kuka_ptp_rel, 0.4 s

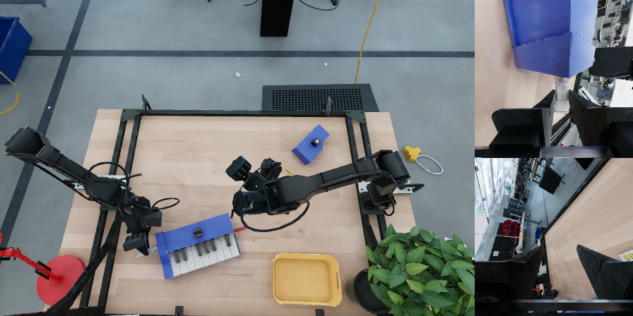R joints 13 110 90 -38 57 121, 43 5 213, 75 47 -46, -16 -54 -83, 54. L joints -25 54 7 -1 34 -57, -181 310 50, -74 -26 -62, -59 -19 79, 20. Camera -293 -2 1013, 42 2 -91, 1 -100 -2

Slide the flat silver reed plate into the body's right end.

R: GRIP(55.0)
L: PTP_REL {A1 1.52, A2 0.35, A3 -1.41, A4 2.89, A5 2.22, A6 0.81}
L: GRIP(6.9)
